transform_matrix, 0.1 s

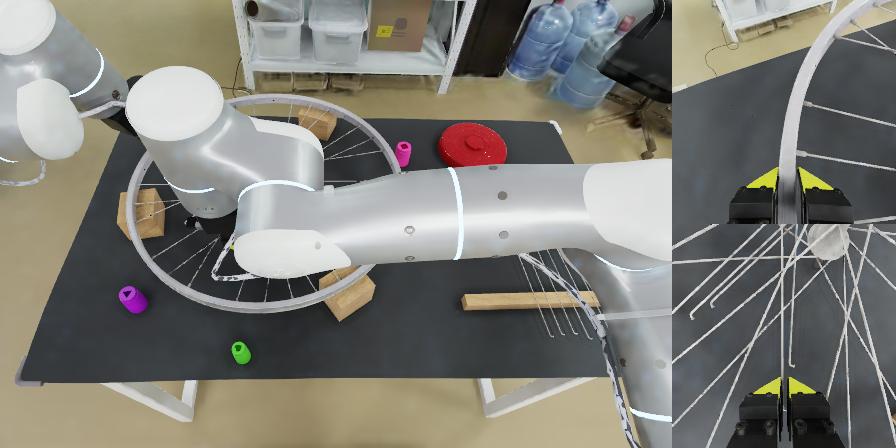R 531 173 89, 11 1 -99, 2 -100 0, 4. L 797 388 84, 32 -13 -94, -39 -92 0, 14. Camera 150 15 722, 56 -4 -83, -1 -100 4
right matrix: 0.993 0.024 0.114 0.531 0.024 -1.000 0.005 0.173 0.114 -0.002 -0.993 0.089; gripper: 0.004
left matrix: 0.866 -0.386 0.317 0.797 -0.362 -0.923 -0.133 0.388 0.344 0.001 -0.939 0.084; gripper: 0.014

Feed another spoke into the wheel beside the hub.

right matrix: 0.992 0.025 0.121 0.535 0.025 -1.000 0.001 0.173 0.121 0.002 -0.993 0.079; gripper: 0.000
left matrix: 0.867 -0.385 0.318 0.797 -0.361 -0.923 -0.134 0.388 0.345 0.001 -0.939 0.084; gripper: 0.000
